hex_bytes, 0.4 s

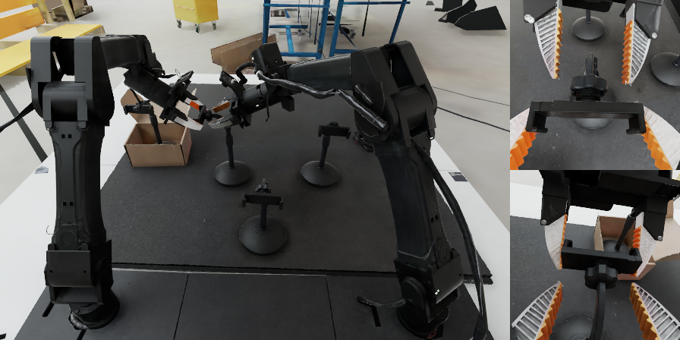R -101 357 634, -88 47 11, 4 -16 99, 58. L -144 364 639, 82 58 -5, -6 1 -100, 73. Camera 561, 0 65 76, 100 0 0

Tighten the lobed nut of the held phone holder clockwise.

8007FC80E7F67F97FEA6A8008008008008008005CC
